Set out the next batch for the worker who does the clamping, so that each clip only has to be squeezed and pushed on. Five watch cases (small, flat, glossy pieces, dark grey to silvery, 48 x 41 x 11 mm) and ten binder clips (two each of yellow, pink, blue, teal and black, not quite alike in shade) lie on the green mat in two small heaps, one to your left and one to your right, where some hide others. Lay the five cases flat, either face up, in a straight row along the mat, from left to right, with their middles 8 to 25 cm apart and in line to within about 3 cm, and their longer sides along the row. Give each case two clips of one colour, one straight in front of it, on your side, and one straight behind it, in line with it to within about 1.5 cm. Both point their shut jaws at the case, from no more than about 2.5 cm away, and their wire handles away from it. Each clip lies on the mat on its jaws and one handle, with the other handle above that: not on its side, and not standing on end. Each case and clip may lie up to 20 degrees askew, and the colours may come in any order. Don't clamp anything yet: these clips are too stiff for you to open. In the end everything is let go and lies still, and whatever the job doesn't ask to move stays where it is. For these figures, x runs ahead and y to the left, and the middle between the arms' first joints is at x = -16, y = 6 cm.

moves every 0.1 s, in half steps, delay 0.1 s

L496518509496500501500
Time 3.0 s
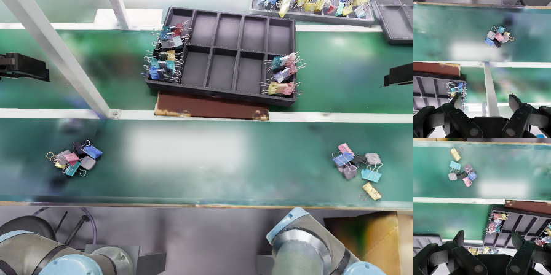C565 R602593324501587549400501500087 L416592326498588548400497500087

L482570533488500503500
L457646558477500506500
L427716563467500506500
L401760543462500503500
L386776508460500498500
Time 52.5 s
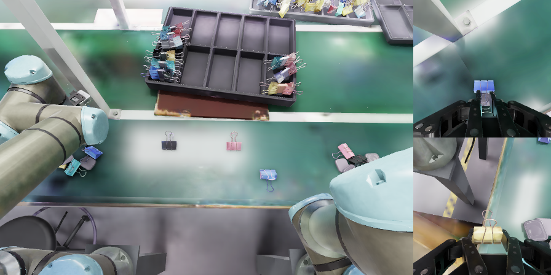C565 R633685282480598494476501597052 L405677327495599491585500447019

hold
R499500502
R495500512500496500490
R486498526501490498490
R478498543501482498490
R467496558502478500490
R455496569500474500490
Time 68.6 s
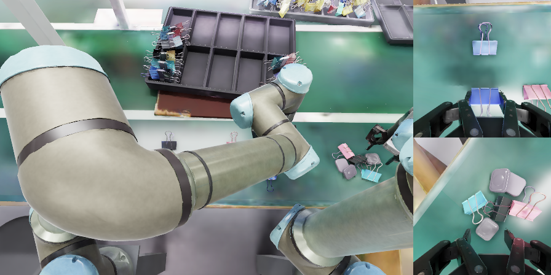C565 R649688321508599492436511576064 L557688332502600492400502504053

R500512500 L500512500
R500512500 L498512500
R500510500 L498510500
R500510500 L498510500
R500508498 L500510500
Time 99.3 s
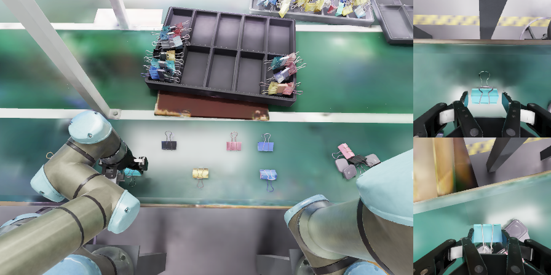C565 R642685302495599514403492524052 L442691308500600500400500502065

R502472501 L500474502
R502472501 L500474502
R502472501 L500472502
R502472500 L500472502
R502472500 L500472502
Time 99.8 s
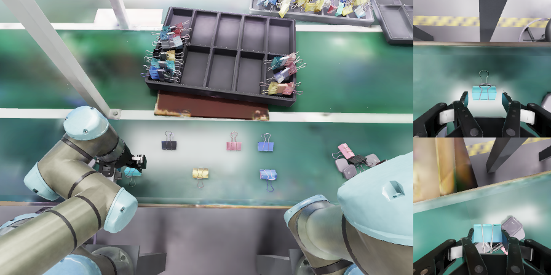C565 R642679302495599514403492524052 L442686308500600500400500502065

R502472500 L500472502
R502482501 L500480502
R502492501 L500490502
hold
hold
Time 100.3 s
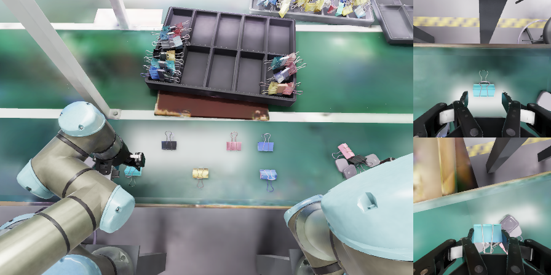C565 R642675302496599514403492524052 L442682309500600500400500502065

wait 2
L499500502
L493500506502504500500
L482502511501508498500
L468504514501512498500
L459506516503516495500
L451506520505520495500
L443508520505522495500
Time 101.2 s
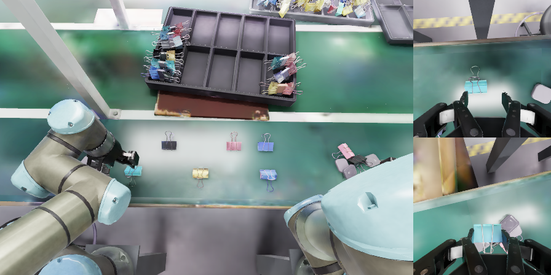C565 R642675302496599514403492524052 L435683312503600503401502512065

L435510518505522497500
L431508519507524496500
L426506516509526496500
L423508513510526498500
L424506509510524500500
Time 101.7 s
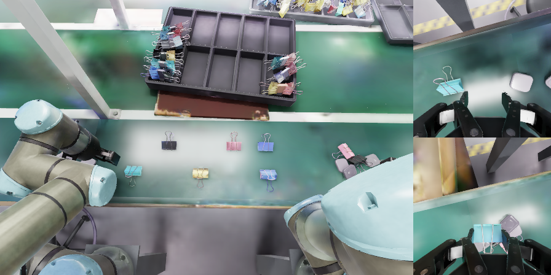C565 R642675302496599514403492524052 L421684316506600507404504529065

L427508506510522500500
L433506502510520500500
L438506501508518500500
L448504499507516502500
L460504498504512501500
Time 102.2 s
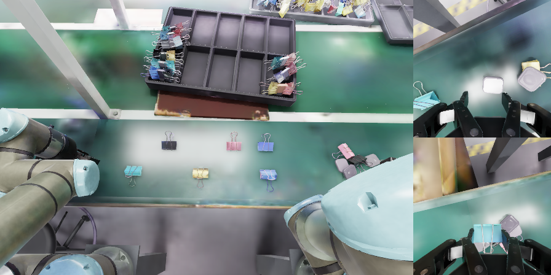C565 R642675302496599514403492524052 L405686317508599514410501544065

L477502498504508501500
L489502499
hold
hold
hold
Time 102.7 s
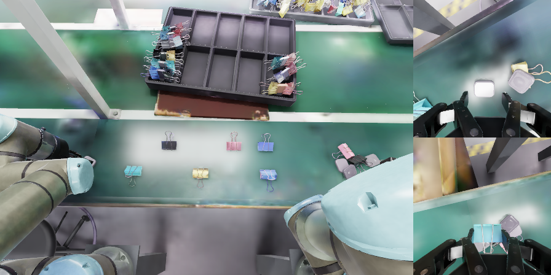C565 R642675302496599514403492524052 L401686317508598516412500548065

hold
R487498505
R455494519498498500490
R408490535494496501490
R364490542490494502490
R336488537488494501490
R324486523489494499490
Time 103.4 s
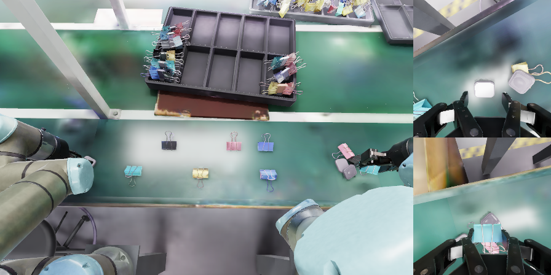C565 R622673309494599509403493522052 L401686316508598515412500548065

R327486508489494497490
R346488493491494496490
R377492485493496496490
R422496484
R465500490
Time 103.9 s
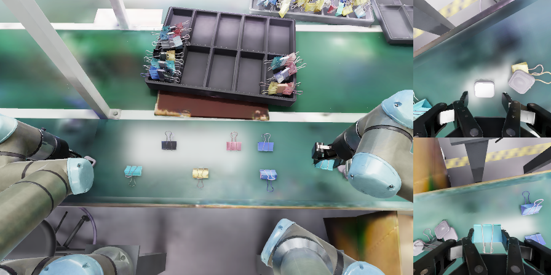C565 R590670309497600503402497519052 L401686316508598515412500548065

R491502496
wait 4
R497498503
R487490522500498500490
R471480548498496499490
R451470576
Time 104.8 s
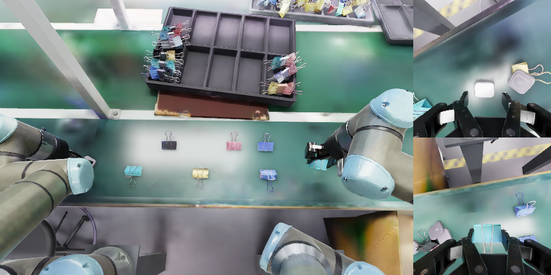C565 R587669312497600503402497518052 L401686316508598515412500548065

R426466599498494499490
R397468616500494500490
R361474629500492500490
R325484632500494498490
R286498624498492499490
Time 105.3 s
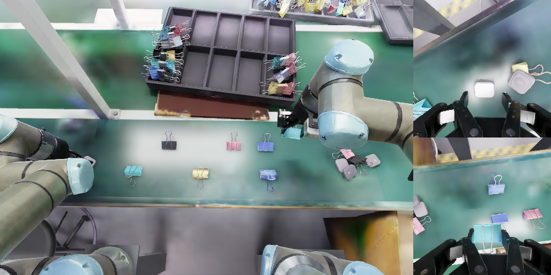C565 R566663334498600502401498514052 L401686316508598515412500548065

R248514604498492499490
R218530576500492498490
R199544542500492498490
R194556506500492498490
R202564469500492498490
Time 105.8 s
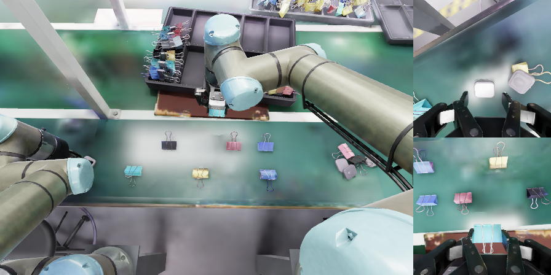C565 R506668353499600501400499508052 L401686316508598515412500548065

R221570440500494498490
R254568423502494500490
R301562420
R353548430
R410532452
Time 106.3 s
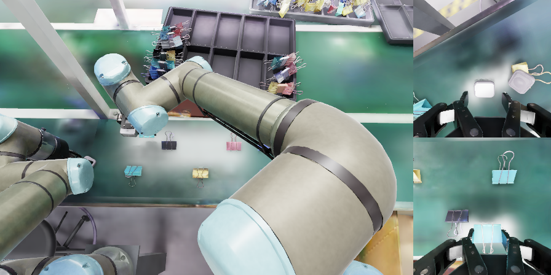C565 R447684338500600501400500504052 L401686316508598515412500548065

R461514477
R490504494
hold
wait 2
R500506500 L500508500
R500510500 L500514498
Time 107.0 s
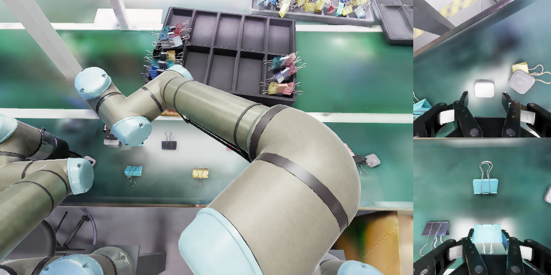C565 R442685335500600501400500504052 L401686316508598515412500548065

R500514500 L499518496500502500500
R500512500 L499514496
R500512500 L500514498
R502510500 L500512502
R502510500 L500512502500502500500
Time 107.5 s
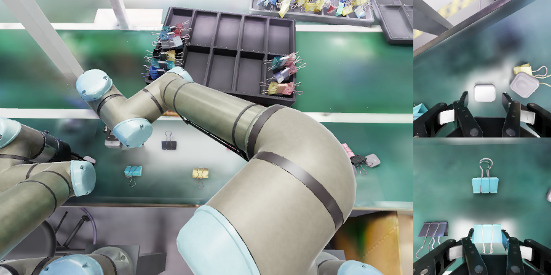C565 R442688335500600502400500504052 L401690316508598515413500549065

R502510500 L500510502
R500510500 L500510500
R500508500 L500508500
R500506500 L500506500
R502506500 L502506500
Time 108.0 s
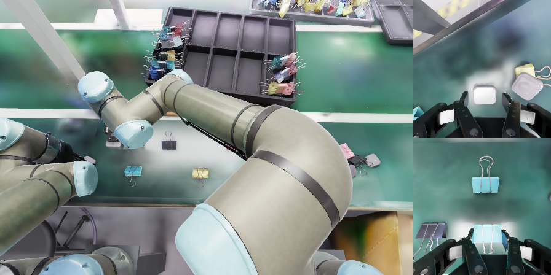C565 R442689335500600501400500504052 L401692316508598515413499550065

R502506500 L502506500
R502506500 L502506501
R500506500 L500504502
R500506500 L500506502
R500506500 L500504502
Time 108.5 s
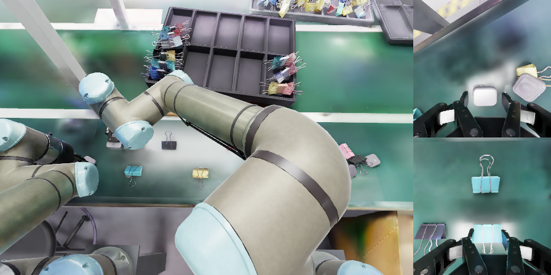C565 R442690335500600501400500504052 L401693316508598515413500550065

R502504500 L502506501
R502506500 L502504500
R502506500 L502506500
R500506500 L500506502
R500506500 L500506502
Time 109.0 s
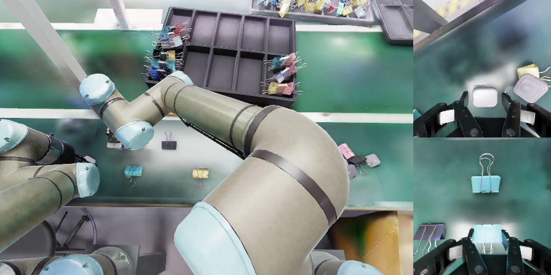C565 R442691335500600502400500504052 L401694317508598515413499550065

R500506500 L500504502
hold
hold
hold
hold
R502500500500498498514 L502500500500500500460
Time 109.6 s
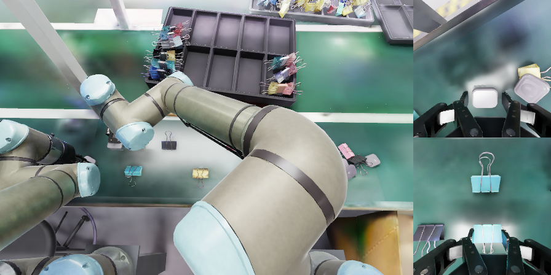C565 R442692335500600501400500504052 L401695317508598515413500550065

R502500500500498498513 L502500500500500500460
R500500500500498500513 L502500500500500500460
R498498500500500500509 L500500500500500500460
L500500500500500500460
L500500500500500500460
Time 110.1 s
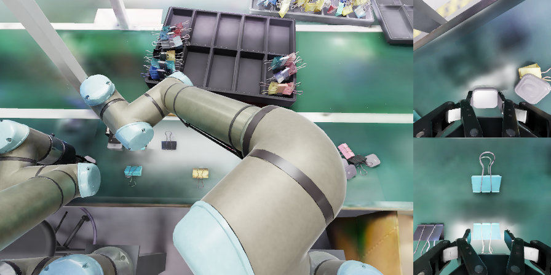C565 R442692335500600501400500503065 L401695317508599515413500550048

hold
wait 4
R500490500 L500490500
R500476500 L500482500
R500466500 L500474502
R498472500 L500484502
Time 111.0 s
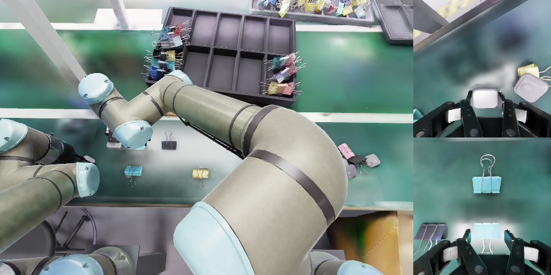C565 R442690335501600501400501503065 L401693316508599515413500550048

R498476500 L500484502
R498476500 L500482500
R500470502 L500474502
R500470500 L499474502
R500470502 L499474502
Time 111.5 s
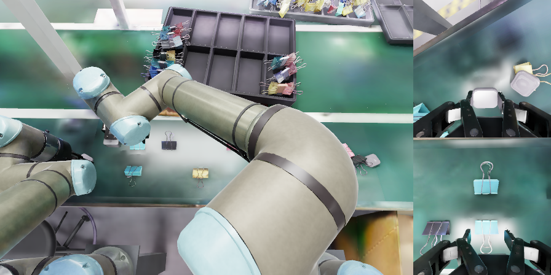C565 R442685335501600501400501503065 L401689316508599515413500550048

R499468502 L500474500
R499478502 L500482500
R500486502 L500492502
R500496500
R500496500
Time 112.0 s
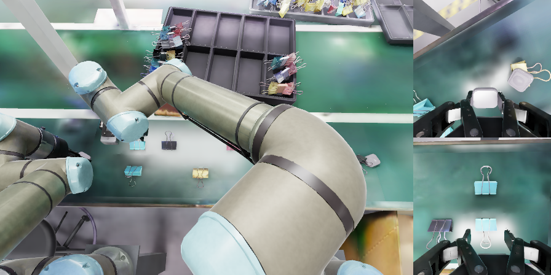C565 R442681335501600501400501503065 L401685317508599515413500550048

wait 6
R510498508500504500500
R540496529500514500500
R587492561502530500500
R640488589502546500500
R685484606503562497500
R727482610503574497500
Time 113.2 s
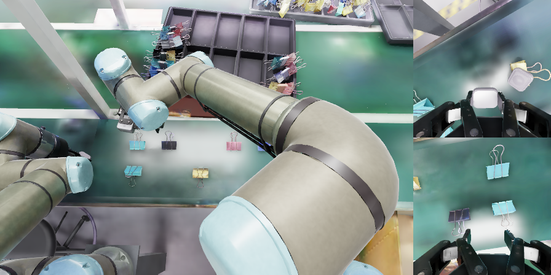C565 R464679348502600502404501528065 L401685317508599515413500550048

R764484601503586497500
R796484581503594497500
R697492546501562498500
R709492526503566495500
R736496505503578495500
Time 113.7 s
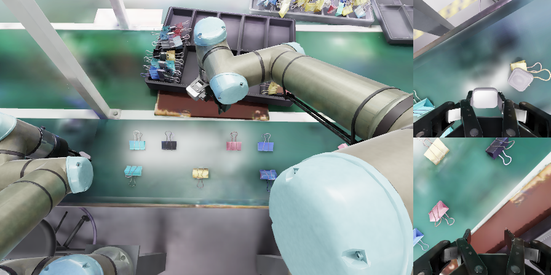C565 R513676364505600502433502574065 L401685317508599515413500550048

R714496500503572497500
R704498476503572497500
R723502451503580495500
R701502454501572496500
R680504435503570495500
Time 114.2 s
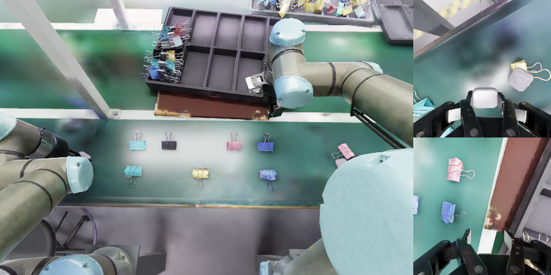C565 R564676359509600500488501599065 L401685317508599515413500550048

R681508409503578495500
R734514363504606493500
R695516357502600493500
R657520354502592493500
R624522360502582493500
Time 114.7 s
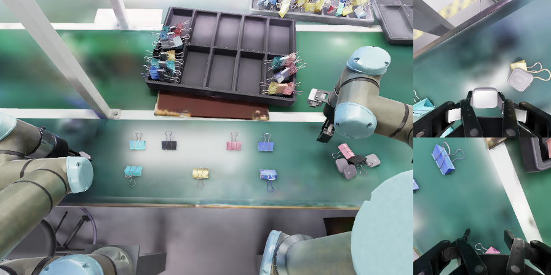C565 R610678331512599494559498581065 L401685317508599515413500550048

R592522374503572495500
R567518397501558496500
R545514423500544498500
R525508452500526498500
R511504479500512500500
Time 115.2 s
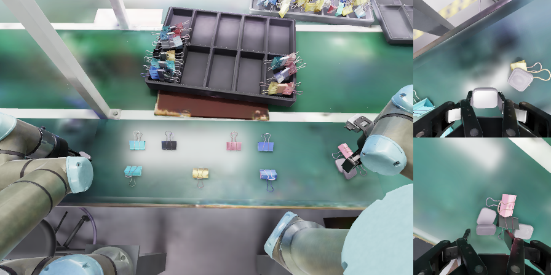C565 R624682309512599489587495549065 L401685317508599515413500550048

R503502495
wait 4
L502500500
L511502503500496500490
L522504507498492500490
L535506510498486500490
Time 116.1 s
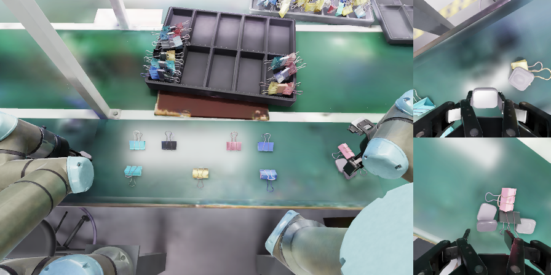C565 R624683308512599489587495548065 L402685317508599515413500549048

L544506512496484501490
L555508513496480501490
L561508514498478500490
L569510512498476500490
L573510511499474502490
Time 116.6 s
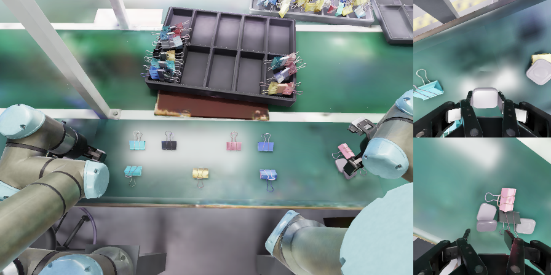C565 R625683308512599489587495548065 L414686320506599514407500536048

L574508508499474502490
L574508506500472502490
L571506503502474500490
L568506502504476499490
L562506499504478499490
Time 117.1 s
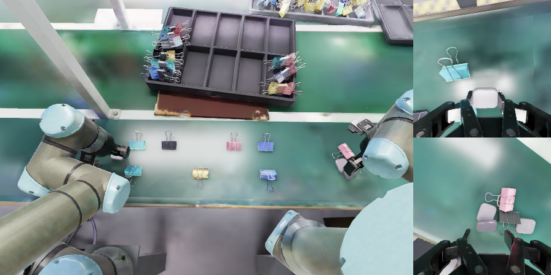C565 R625683308512599489587495548065 L430688322502599515401499516048

L555506499502480500490
L545504497502484500490
L532504496502488500490
L519502495502492500490
L508500498
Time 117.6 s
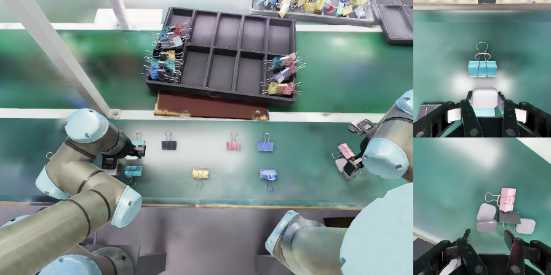C565 R625683308512599489587495548065 L441689322500599517400500503048

hold
hold
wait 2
R503508497506498507492 L498506499
R505516495514498513492 L498508499
R506518492514498515492 L498510500
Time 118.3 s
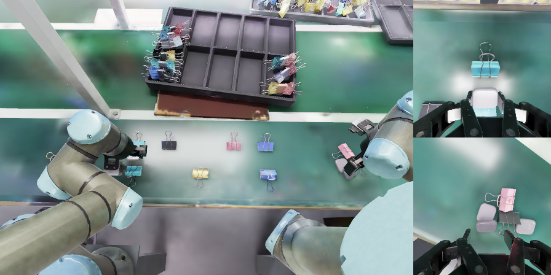C565 R625683308510599491587496549061 L442689322500598517400500501048

R503516495514498513500 L500508500
R503516497509498510500 L500510500
R501518496509498510500 L500508500
R501514498506498509500 L500508500
R499514496505500505500 L500506500
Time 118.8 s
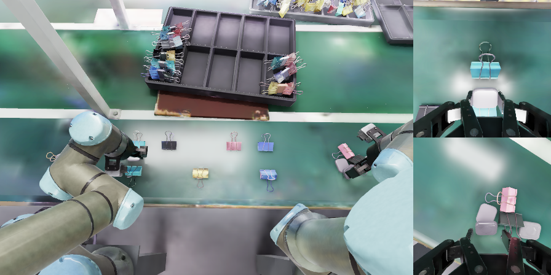C565 R626687307499600501587500550056 L442691322500598517400500501048

R500514498 L500506498
R498514499 L500506500
R498512500 L500506500
R498510499 L500506500
R498510499 L500504500
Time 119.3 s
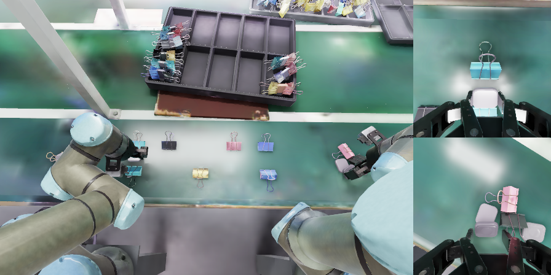C565 R626689308499600502587500549056 L442692322500598517400500501048

R498508499
R498508499 L500504500
R498508499
R498508499
R498506499 L500502500
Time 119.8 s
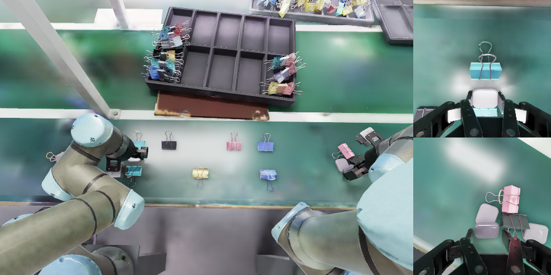C565 R626691307499600502587500549056 L442693322500598517400500501048

R498506499 L500504500
R498506499 L500504500
R498508499
R498508499 L500502500
R498508499
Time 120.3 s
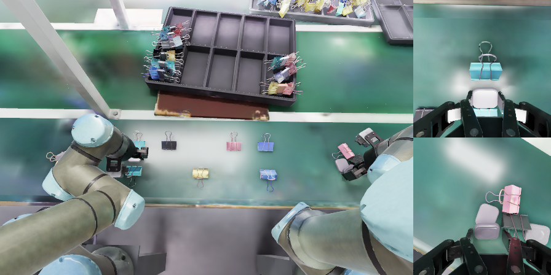C565 R626692307499600502587500549056 L442694322500598517400500501048

R498506500 L500504500
R498506500
R498506499
R498504499
hold
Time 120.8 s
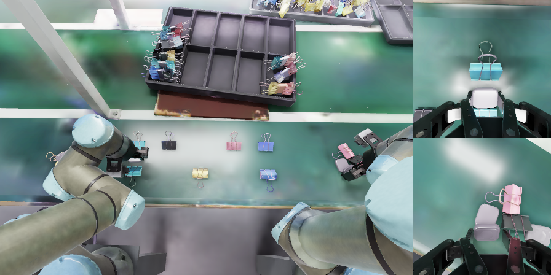C565 R626693307499600502587500549056 L442694322500598517400500501048

hold
hold
R500502500500498500460 L500502500500500500514
R500500500500498500460 L500502500500500500513
R500500500500500500460 L500500500500500500513
R500500500500500500460 L500500500500500500508
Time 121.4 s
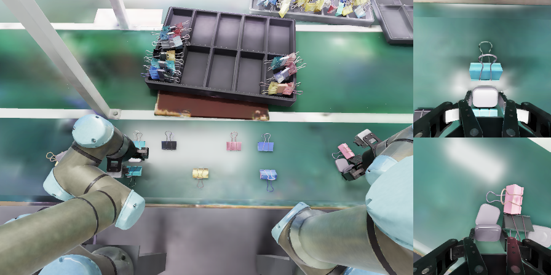C565 R626694307499600502587500550047 L442694322500598517400500501057

R500500500500500500460
R500500500500500500460
hold
hold
hold
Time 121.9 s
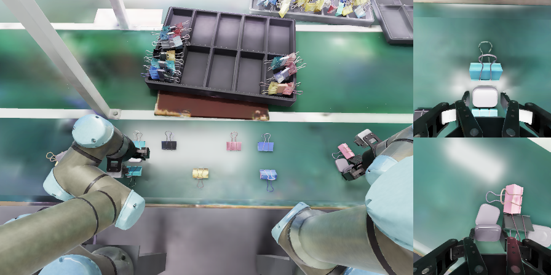C565 R626694307499600502587500550047 L442694322500598517400500501061

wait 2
R500488500 L500496498
R500476500 L500492498
R500468502 L500488498
R502472501 L502488500
R502472501 L502482500
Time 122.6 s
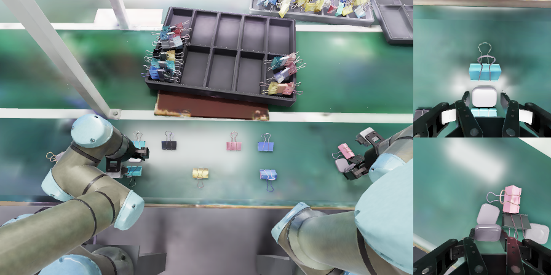C565 R626690307499600502587500550047 L442693322500599517400500501061

R502470501 L501478498
R502468501 L501474498
R502470501 L501472498
R502472501 L501472498
R503472503 L501470498
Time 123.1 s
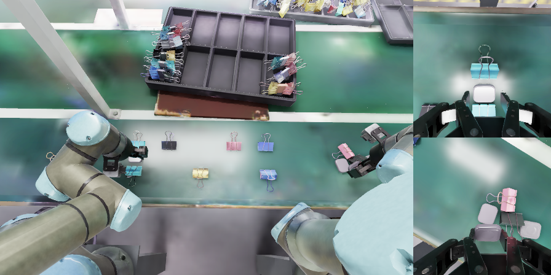C565 R625684307499600502587500550047 L442688321500599517400500501061

R502472501 L502472500
R502470501 L502470501
R502480501 L500482502
R502490501 L500490502
hold
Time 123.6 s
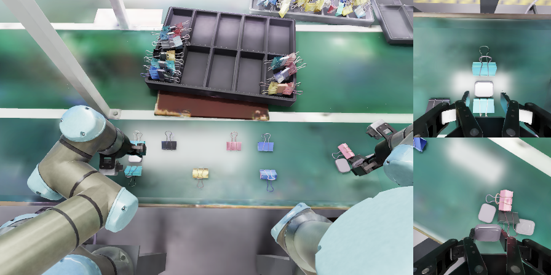C565 R626679307499600502587500550047 L442683321500598517400500501061

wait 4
L484502502501494504500
L442510508501478514500
L384518514503454528500
L330520512506434540500
L303512504512424547500
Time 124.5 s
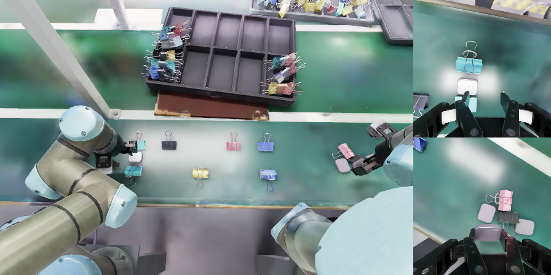C565 R626679307499600502587500550047 L429685322486597517402489484061

L298500493516424549500
L317492484516432549500
L351486480515448542500
L403488483509468527500
L457492492505486511500
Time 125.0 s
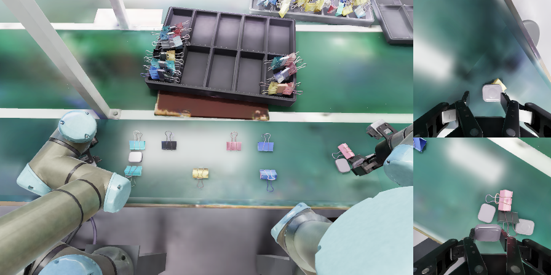C565 R626679307499600502587500550047 L387684320444582510434463435061

L489500497
hold
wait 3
R499500502
R490502509497502503490
R475504516495506505490
